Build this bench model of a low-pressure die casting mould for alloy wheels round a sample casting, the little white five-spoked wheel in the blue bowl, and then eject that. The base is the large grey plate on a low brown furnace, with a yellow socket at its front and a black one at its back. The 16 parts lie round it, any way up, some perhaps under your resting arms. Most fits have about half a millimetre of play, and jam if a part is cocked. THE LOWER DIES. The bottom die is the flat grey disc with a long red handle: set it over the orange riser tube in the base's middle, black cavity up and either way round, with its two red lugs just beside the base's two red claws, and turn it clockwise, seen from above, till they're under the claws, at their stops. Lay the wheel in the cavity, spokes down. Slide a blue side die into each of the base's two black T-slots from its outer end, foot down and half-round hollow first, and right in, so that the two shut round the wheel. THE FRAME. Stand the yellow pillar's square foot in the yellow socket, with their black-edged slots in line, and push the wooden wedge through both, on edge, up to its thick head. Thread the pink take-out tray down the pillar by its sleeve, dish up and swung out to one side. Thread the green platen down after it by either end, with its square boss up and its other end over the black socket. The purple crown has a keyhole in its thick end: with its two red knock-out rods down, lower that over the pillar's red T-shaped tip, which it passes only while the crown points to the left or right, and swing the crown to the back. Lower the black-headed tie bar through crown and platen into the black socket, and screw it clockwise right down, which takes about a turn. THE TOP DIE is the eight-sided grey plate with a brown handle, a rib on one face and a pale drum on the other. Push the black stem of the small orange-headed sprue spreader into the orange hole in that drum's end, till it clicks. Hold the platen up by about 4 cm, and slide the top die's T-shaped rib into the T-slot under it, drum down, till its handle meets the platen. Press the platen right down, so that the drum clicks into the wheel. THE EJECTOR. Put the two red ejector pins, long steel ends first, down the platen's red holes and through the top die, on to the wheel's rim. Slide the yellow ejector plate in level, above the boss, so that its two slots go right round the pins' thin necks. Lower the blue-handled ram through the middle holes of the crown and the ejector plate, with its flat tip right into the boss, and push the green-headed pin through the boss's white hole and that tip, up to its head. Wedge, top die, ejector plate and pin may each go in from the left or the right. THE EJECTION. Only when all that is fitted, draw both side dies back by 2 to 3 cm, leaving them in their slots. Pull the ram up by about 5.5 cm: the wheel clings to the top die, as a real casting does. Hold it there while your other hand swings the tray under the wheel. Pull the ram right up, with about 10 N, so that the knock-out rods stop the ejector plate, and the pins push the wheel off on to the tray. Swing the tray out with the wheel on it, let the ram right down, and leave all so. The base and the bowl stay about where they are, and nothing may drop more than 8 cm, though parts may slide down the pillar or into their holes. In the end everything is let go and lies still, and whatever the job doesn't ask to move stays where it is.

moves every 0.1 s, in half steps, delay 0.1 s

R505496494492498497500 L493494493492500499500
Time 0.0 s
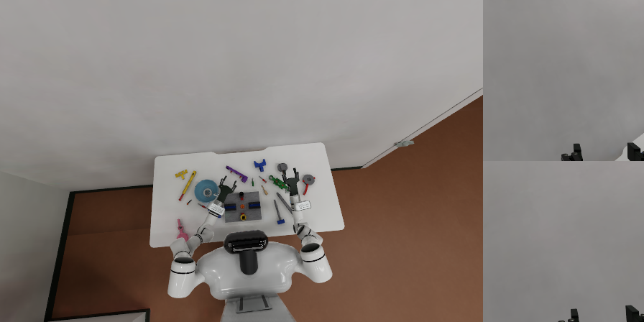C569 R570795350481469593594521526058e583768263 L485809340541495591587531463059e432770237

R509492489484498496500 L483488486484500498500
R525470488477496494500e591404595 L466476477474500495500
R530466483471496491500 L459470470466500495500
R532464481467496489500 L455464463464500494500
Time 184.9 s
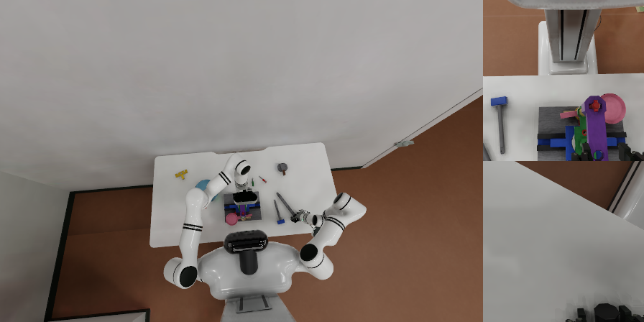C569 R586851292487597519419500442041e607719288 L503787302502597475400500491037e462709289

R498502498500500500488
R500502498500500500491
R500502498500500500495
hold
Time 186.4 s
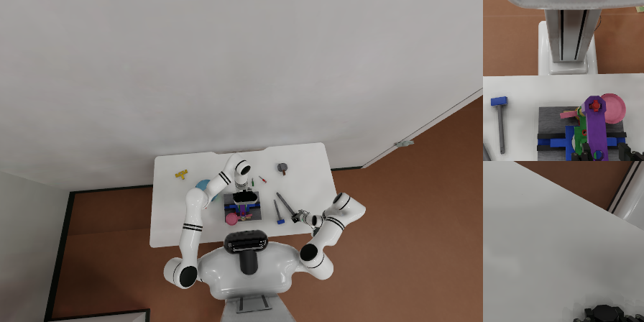C569 R586852291487597519419500442026e607719288 L503787302502597475400500491037e460710289

R500500500500500500475
R500500500500500500475
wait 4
R500480500 L487502507503494494500
R500460500 L474504516505488490500
R495440508500504504490 L453508526508480483500
R489430513499508506490 L443510531510476477500
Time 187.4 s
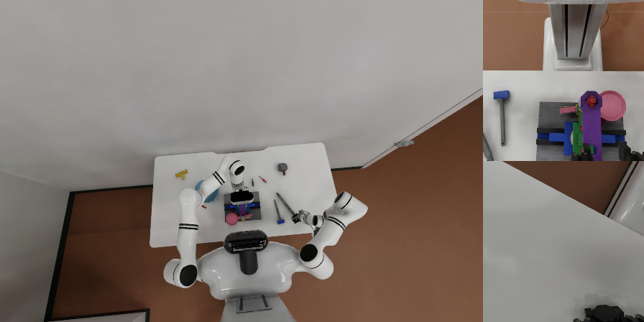C569 R585845290485597518418499443026e608714288 L498788305510597479402507484037e450711289

R495454512500506504490 L458506520507484487500
R485460515499512508490 L462506518505484486500
R467450513494520516490 L459506526508478479500
R473458511495514512490 L456508522505480486500
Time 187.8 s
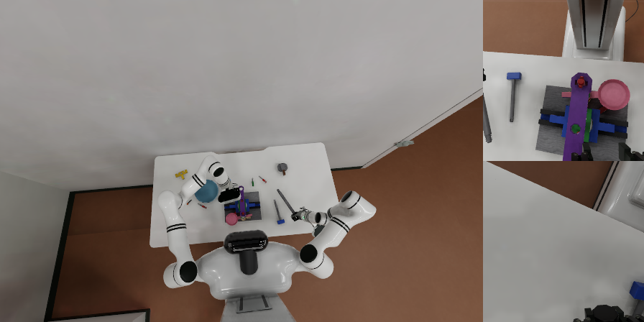C569 R581837292481597518414493449026e610705286 L491789309523596486405519473037e434714287

R479456514495514510490e505460486 L462506520503484486500
R465446513492520515490 L461506524504480480500e435534464
R466448517496516516490 L453508524504480482500e440534460
R471450513495518514490 L458508520504482482500
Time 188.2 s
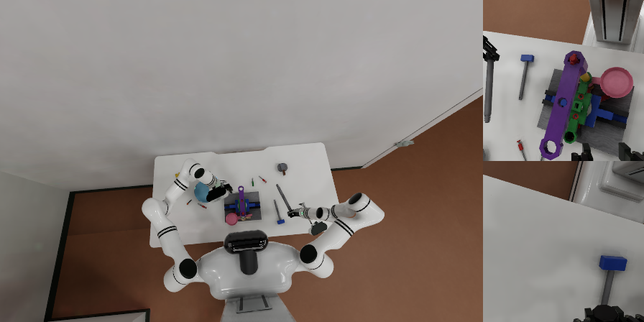C569 R574827295473595516410482460026e612697282 L482790314535593493412530462037e420719280

R467446509490522515490e511462473 L455508524504478478500
R469450513493518513490 L458508522502480482500
R471450513491520513490 L456508522502480482500
R461444512488522517490 L453506528502478478500
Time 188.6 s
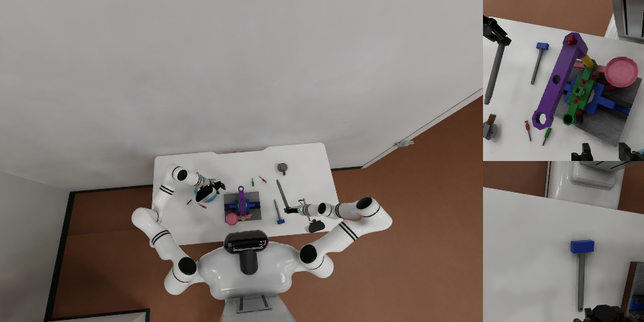C569 R566816297465593514408469477026e614690276 L473791319550587502424544452037e410725271

R467450513492516515490 L453508524500480482500
R469452511490518515490 L455506524500480480500
R463448512486522517490 L453506528500480476500
R471458513491516513490 L460510520500482484500
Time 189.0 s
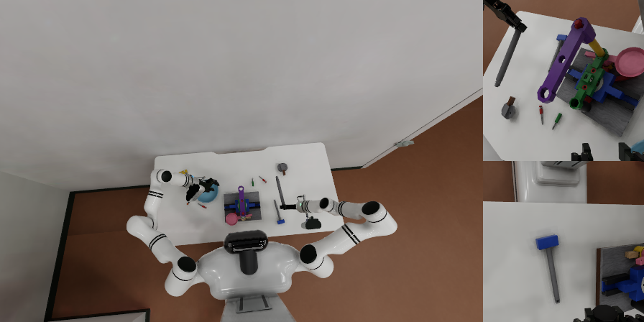C569 R558805299456589512410456493026e615686272 L463792324561579510438555444037e405729265

R468460515489516513490e508494485 L475508514499486488500
R460452514484522517490 L481502514501490486500e505520494
R477468508491512511490 L483504508499492490500
R473466509487516513490 L496504502496496496500
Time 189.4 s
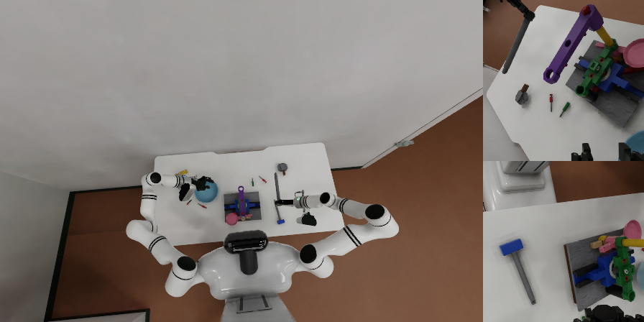C569 R552798302449585511415448506026e616684270 L459793327566574514446559440037e404732262

R462454514482522516490
R471464513489514511490
R471464511487514513490
R458454514482520518490
